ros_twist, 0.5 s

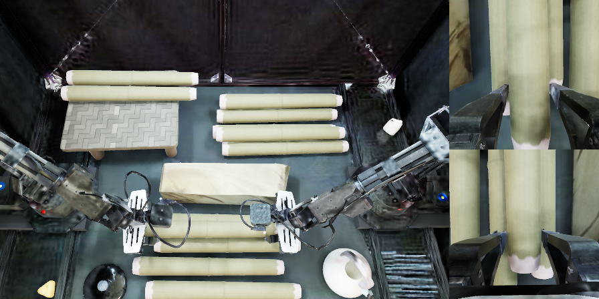R -103 -117 68, 2 41 -91, 100 -3 1, 42. L -102 177 73, -1 -42 -91, -100 1 0, 47. Camera -303 17 959, 44 -2 -90, -1 -100 2

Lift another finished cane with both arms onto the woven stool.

right_twist: {linear: {x: 0.107, y: 0.075, z: 0.131}, angular: {x: 0.01, y: 0.00, z: 0.00}}
right_gripper: {position: 0.029}
left_twist: {linear: {x: 0.107, y: 0.076, z: 0.131}, angular: {x: 0.00, y: 0.00, z: 0.00}}
left_gripper: {position: 0.029}
